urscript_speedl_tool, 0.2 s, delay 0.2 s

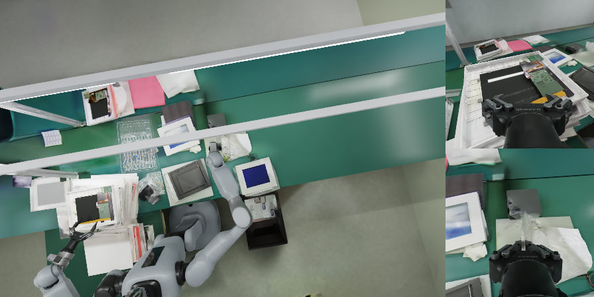R -62 1259 151, 0 89 45, 100 -3 6, 9. L -866 1101 -361, 17 60 79, 98 0 -21, 102. Camera 1454, -1 100 9, 100 1 0

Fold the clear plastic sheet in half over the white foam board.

speedl(in_tool([0.026, 0.148, -0.044, 0.05, 0.08, 0.01]), a=5) # right
rq_move(255) # right
speedl(in_tool([0.000, 0.000, 0.000, 0.00, 0.00, 0.00]), a=5) # left
rq_move(0) # left
